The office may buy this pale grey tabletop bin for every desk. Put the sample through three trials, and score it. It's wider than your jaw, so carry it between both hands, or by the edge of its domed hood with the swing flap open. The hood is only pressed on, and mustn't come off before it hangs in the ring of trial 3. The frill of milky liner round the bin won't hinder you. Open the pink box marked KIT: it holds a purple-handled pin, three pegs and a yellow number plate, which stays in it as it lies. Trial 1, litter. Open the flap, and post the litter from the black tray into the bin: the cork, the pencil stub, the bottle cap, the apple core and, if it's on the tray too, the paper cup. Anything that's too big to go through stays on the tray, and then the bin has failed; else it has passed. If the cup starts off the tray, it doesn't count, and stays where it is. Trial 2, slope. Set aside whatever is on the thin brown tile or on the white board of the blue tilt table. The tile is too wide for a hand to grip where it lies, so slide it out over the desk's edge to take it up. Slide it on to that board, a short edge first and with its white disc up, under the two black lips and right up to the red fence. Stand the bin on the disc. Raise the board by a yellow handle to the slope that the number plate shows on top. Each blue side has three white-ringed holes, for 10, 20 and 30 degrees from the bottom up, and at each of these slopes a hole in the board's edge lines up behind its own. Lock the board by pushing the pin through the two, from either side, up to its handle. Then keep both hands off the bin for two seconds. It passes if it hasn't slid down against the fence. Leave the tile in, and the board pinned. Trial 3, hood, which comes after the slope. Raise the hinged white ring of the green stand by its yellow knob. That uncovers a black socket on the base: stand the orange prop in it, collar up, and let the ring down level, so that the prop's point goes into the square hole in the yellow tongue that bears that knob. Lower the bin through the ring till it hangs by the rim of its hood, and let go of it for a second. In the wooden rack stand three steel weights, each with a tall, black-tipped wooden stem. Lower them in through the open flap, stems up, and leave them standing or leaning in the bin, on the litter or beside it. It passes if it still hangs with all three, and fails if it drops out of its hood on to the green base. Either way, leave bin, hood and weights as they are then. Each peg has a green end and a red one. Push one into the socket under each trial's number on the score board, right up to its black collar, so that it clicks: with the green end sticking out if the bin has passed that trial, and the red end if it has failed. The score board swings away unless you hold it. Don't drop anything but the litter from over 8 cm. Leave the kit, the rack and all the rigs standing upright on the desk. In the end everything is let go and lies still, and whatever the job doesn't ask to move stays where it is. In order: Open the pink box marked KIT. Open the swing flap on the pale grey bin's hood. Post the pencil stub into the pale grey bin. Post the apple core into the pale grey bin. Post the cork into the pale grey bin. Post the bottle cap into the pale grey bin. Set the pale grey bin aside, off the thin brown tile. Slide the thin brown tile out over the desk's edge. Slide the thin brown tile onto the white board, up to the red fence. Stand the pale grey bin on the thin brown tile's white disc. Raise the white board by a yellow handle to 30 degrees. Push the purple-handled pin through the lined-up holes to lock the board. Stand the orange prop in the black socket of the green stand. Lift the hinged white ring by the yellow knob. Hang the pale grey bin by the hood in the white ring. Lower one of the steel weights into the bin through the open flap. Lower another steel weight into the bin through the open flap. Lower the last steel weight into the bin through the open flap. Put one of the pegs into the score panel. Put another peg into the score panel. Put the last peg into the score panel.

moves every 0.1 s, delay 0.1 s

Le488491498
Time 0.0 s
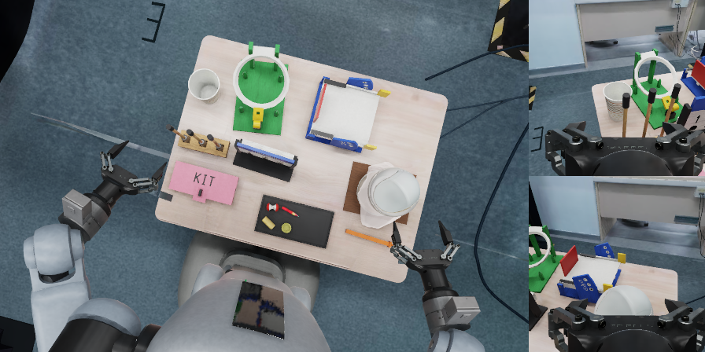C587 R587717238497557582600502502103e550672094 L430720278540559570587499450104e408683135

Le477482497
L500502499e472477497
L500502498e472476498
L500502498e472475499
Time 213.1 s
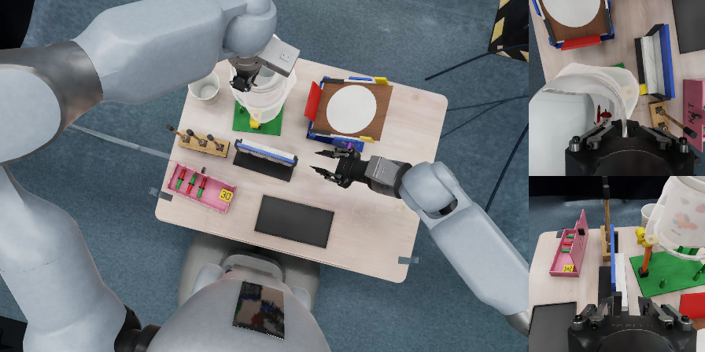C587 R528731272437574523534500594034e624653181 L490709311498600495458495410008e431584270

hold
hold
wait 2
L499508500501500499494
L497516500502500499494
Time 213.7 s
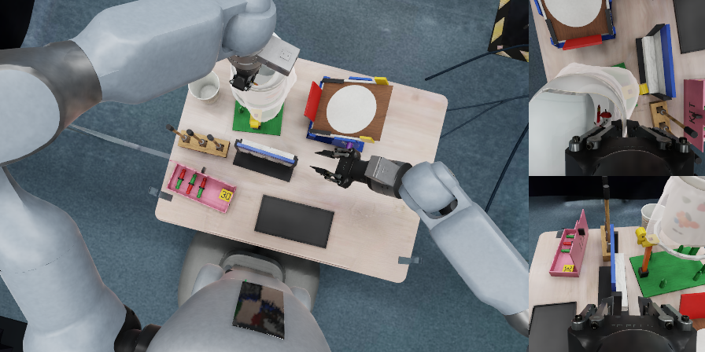C587 R528731272437574523534500594034e624653181 L490709313499600497458497409008e430584270

L496524497
L497528496
L498531498
L499533498
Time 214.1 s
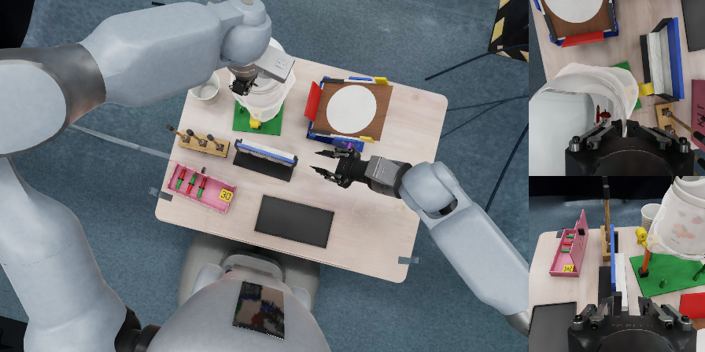C587 R528731272437574523534500594034e624653181 L489719312499600498458498409007e430589273

L499534499
L499533500
L499531500
L500530500
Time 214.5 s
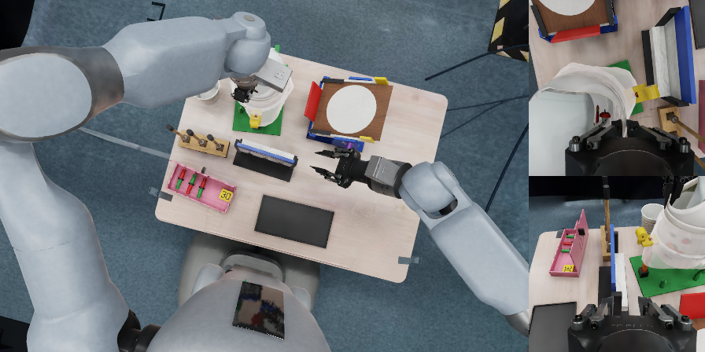C587 R528731272437574523534500594034e624653181 L489732311499600497458497409007e433596277

L500523501
L499518501
L500513501
L500513500
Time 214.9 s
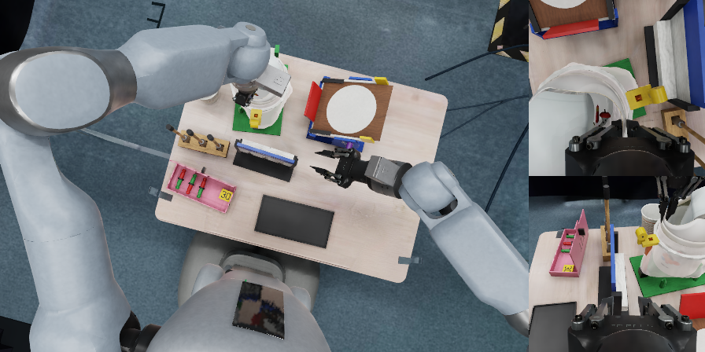C587 R528731272437574523534500594034e624653181 L489740311499600497458497409007e434602279

L500512500
L499512501
L499507501501500500515
L499503501501500500515
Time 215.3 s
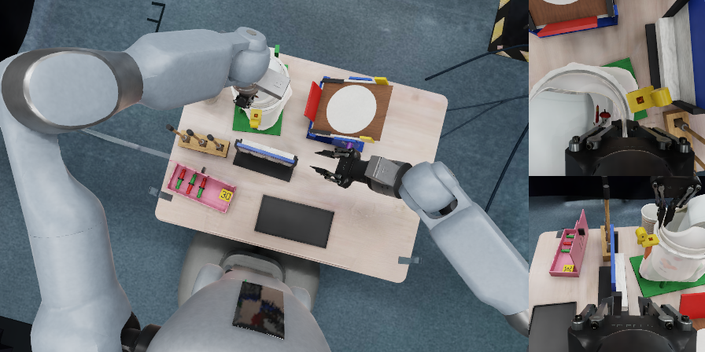C587 R528731272437574523534500594034e624653181 L489744312499600498458498409008e435604280

L500501499500500500512
hold
hold
hold
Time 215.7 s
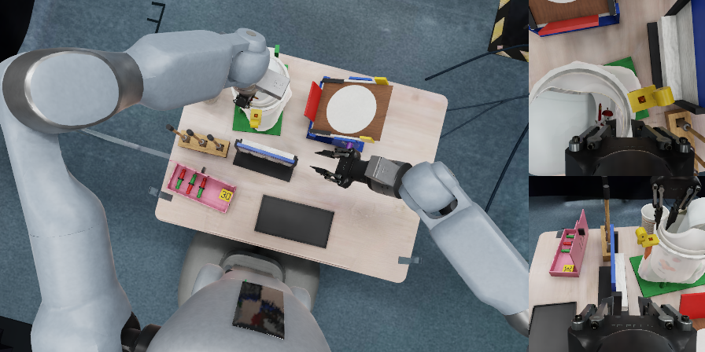C587 R528731272437574523534500594034e624653181 L489744312499600498458498409021e435604280

hold
L500492499
L500484499
L501474500
L501468499
L500471499
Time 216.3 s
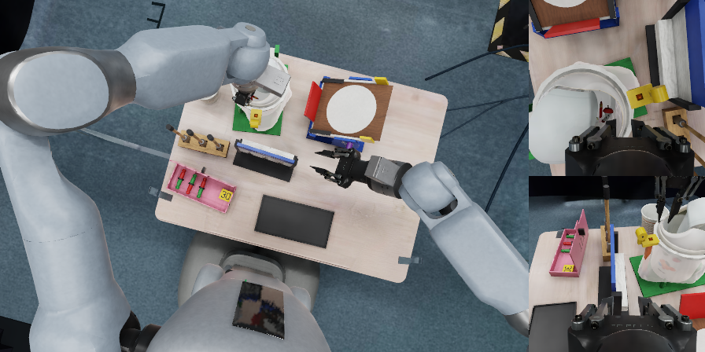C587 R528731272437574523534500594034e624653181 L489735312499600498458498409021e433599278

L500477499
L500489498
L501496499
L500500498
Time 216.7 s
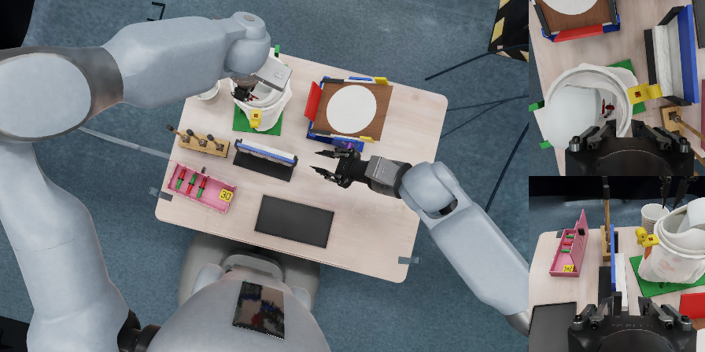C587 R528731272437574523534500594034e624653181 L489729312499600499458499409021e432595276

hold
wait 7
L495496496500501500511
L491491492500501500511
L484485487500502499508
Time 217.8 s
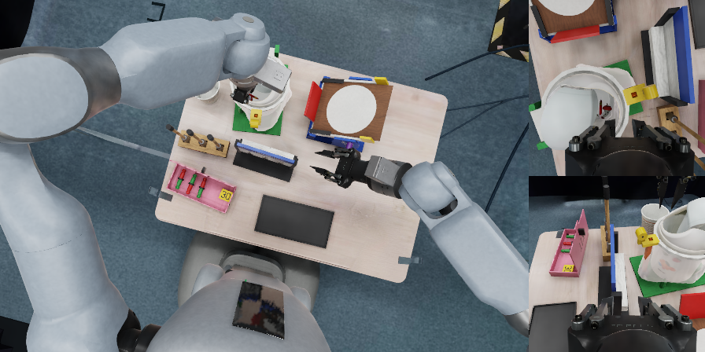C587 R528731272437574523534500594034e624653181 L488728311499600498458498409026e430593275

L480482483
L475479476500502499500e474474481
L473476471501503499500e471472476
L473479470501503500500
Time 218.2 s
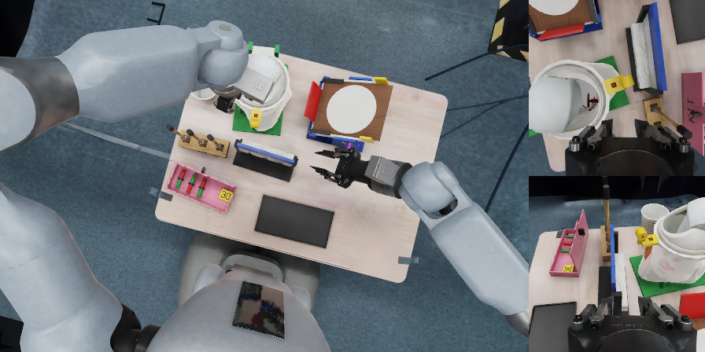C587 R528731272437574523534500594034e624653181 L480720303501600498456498410031e421586269

L477485472500503500500
L481490477500503500500
L489494488
L491499489
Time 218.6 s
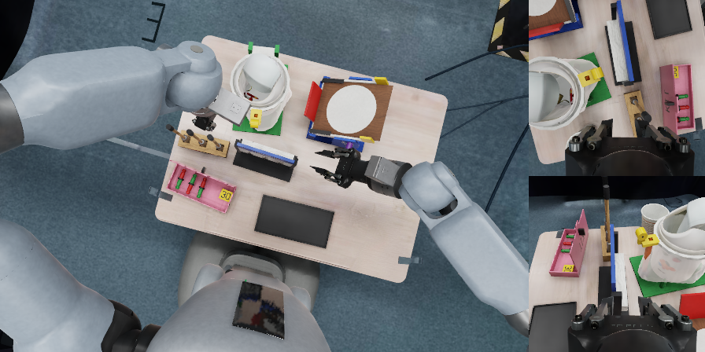C587 R528731272437574523534500594034e624653181 L471714292501600498452499412031e411579261

L490501489501501500500e497491492
L489501488e498490491
L491500490
L493501493501501500500
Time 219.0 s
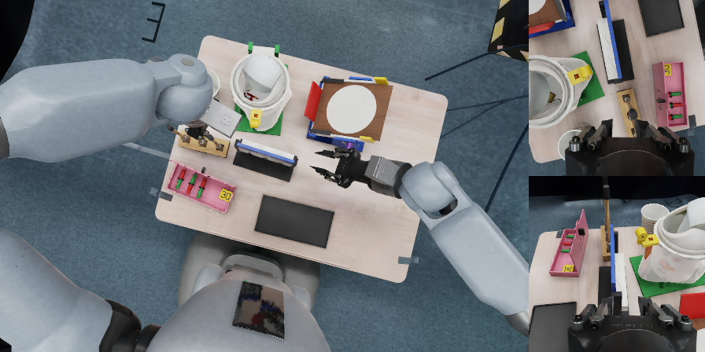C587 R528731272437574523534500594034e624653181 L467714288500600499452499412031e410576258

L496503496
L497504497
L497505498e507496500
L497506498e508495500
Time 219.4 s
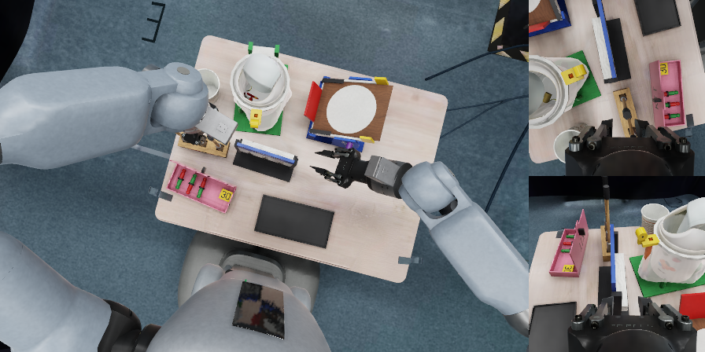C587 R528731272437574523534500594034e624653181 L466716286501600499451500413031e409576258

L497505499
L498504499500501500500
L499502499
hold
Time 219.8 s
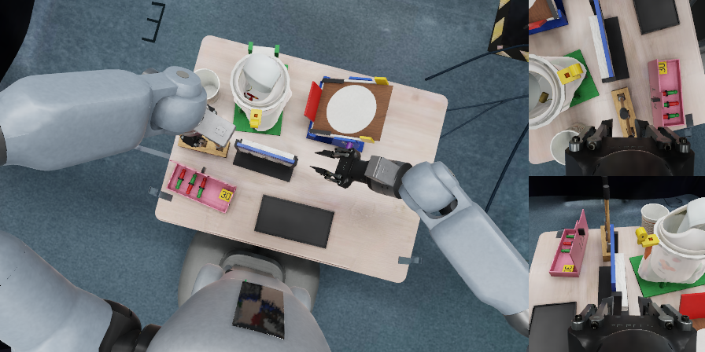C587 R528731272437574523534500594034e624653181 L465717286500600499451500413031e410575258

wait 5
L502507500
L503514498
L502511498
L502509499
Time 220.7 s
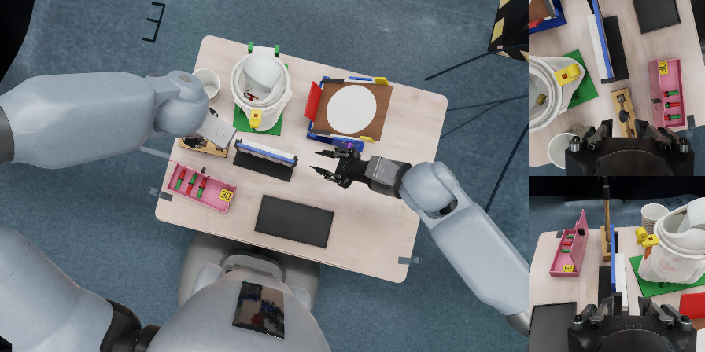C587 R528731272437574523534500594034e624653181 L465721285500600499450500413031e412577260

L502509500e510501505
L501509500e511500505
L500506501
L500505501
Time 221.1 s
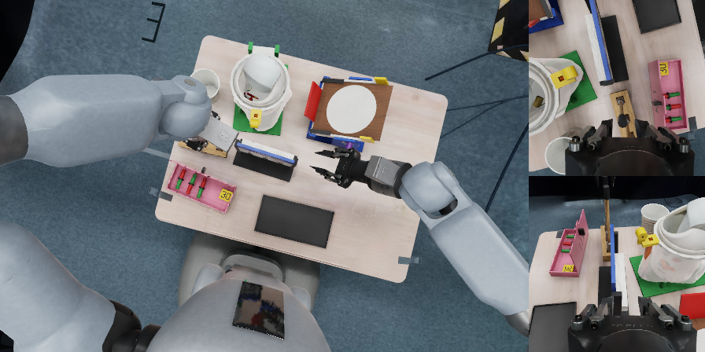C587 R528731272437574523534500594034e624653181 L466724285500600499450500414031e414578262

L500505502
L500506502
L500507502
L500506501e509500503
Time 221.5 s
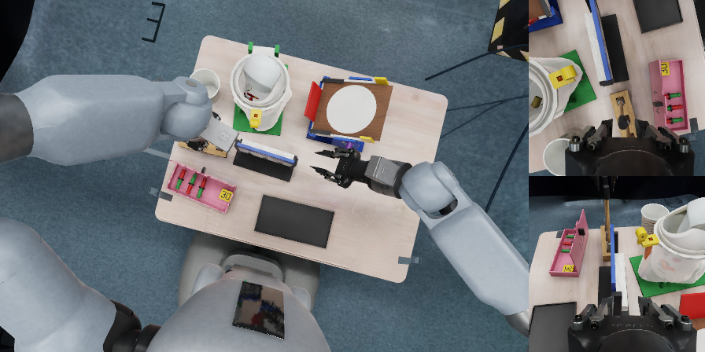C587 R528731272437574523534500594034e624653181 L466726284501600499450500413031e415579263

L500503502501500500469e508498501
L500500502501500501469
L500499501500499500479
L500500500500499500488
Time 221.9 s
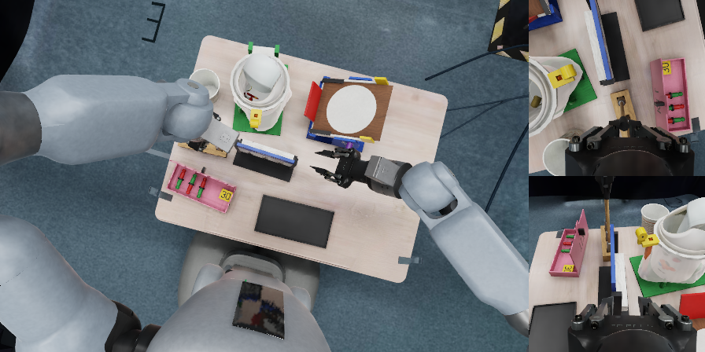C587 R528731272437574523534500594034e624653181 L466727285500600500450500413014e417578263

L500500501500500500488
L501500501500500500487
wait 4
L500493500
L500487500
L501484501
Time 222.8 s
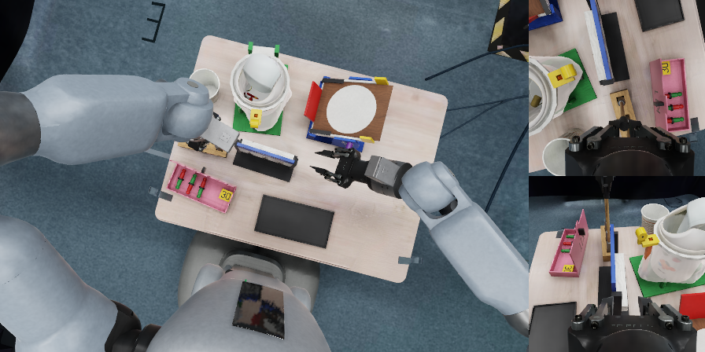C587 R528731272437574523534500594034e624653181 L466726285500600500450500413014e417578262

L500484500
L500481499
L500479499
L505475503
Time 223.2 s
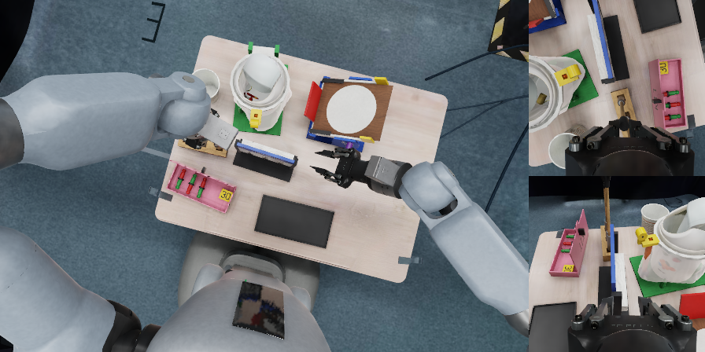C587 R528731272437574523534500594034e624653181 L466718285500600500450500413014e416573258

L509471508
L516464517
L519459523
L523455526
